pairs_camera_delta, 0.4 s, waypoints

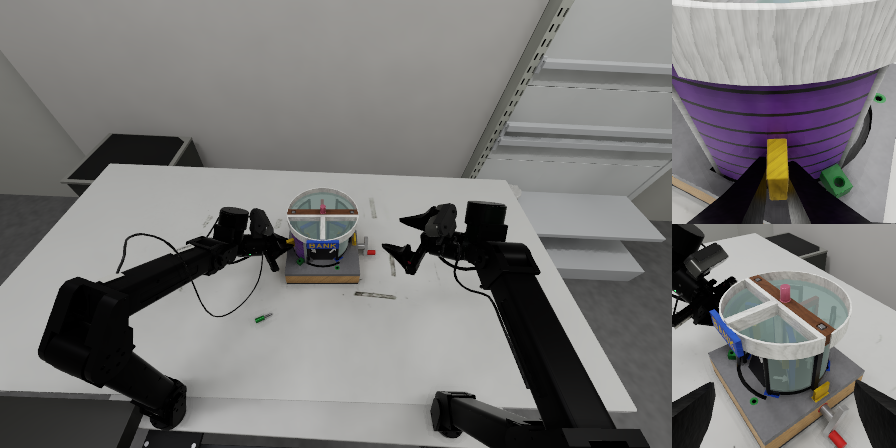R 135 22 619, -77 -17 61, 57 -62 54, 87. L -132 58 769, 75 2 66, 47 69 -55, 13. Camera 739, 3 -64 -77

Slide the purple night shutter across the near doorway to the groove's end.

R: position x=+0 y=+0 z=-1 rotation rx=+0.3 ry=-0.4 rz=+0.0 grip=+1 | L: position x=+2 y=+3 z=-3 rotation rx=-0.3 ry=-0.6 rz=-0.8 grip=-13
